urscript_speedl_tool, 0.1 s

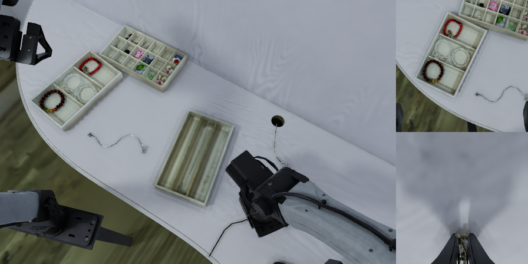R 137 722 102, 1 100 -1, 38 -1 -93, 10. L -330 434 366, 9 89 45, 98 1 -20, 98. Camera 736, 0 92 40, 100 0 0

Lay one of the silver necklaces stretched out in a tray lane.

speedl(in_tool([-0.035, -0.041, -0.235, 0.39, 0.24, -0.63]), a=5) # right
rq_move(255) # right
speedl(in_tool([0.000, 0.000, 0.000, 0.00, 0.00, 0.00]), a=5) # left
rq_move(0) # left
